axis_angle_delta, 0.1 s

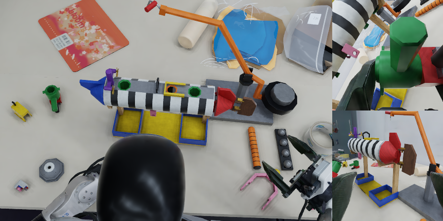R 207 -258 191, 68 70 21, 71 -70 0, 81. L 227 22 118, 62 -77 -17, -62 -34 -71, 56. Camera -101 -28 893, 50 1 -87, 3 -100 0

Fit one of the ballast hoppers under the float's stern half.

right position: 0.0 0.0 0.0; rotation: -0.01 -0.97 0.23 0.1; gripper: 8.2
left position: -0.9 -1.7 -1.0; rotation: 0.41 -0.42 -0.81 6.8; gripper: 4.9
